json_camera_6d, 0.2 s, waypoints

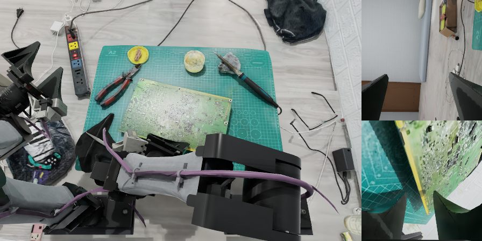R 3 82 602, 33 -35 88, 29 -85 -45, 36. L -328 -150 539, 65 -71 28, 10 45 89, 87. Camera 622, 0 -37 -93
{"right": {"position": [0.003, 0.082, 0.602], "rotation": [-0.898, -0.404, 0.175, 0.294, -0.845, -0.447], "gripper": 0.036}, "left": {"position": [-0.328, -0.150, 0.539], "rotation": [0.756, 0.545, -0.364, 0.102, 0.451, 0.887], "gripper": 0.087}}

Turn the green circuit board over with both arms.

{"right": {"position": [0.003, 0.082, 0.602], "rotation": [-0.898, -0.404, 0.175, 0.294, -0.845, -0.447], "gripper": 0.037}, "left": {"position": [-0.320, -0.144, 0.539], "rotation": [0.730, 0.594, -0.337, 0.068, 0.428, 0.901], "gripper": 0.087}}
